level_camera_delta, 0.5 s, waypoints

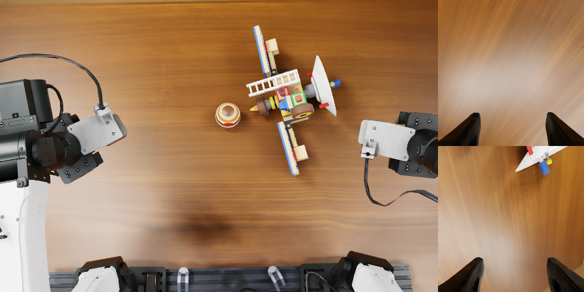R 327 640 225, 3 87 49, 12 -49 86, 50. L -247 658 215, 6 93 37, 49 30 -82, 49. Camera 903, 0 95 31, 100 0 0

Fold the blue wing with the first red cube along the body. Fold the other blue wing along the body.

R520519484500510494501 L461500487509484511501
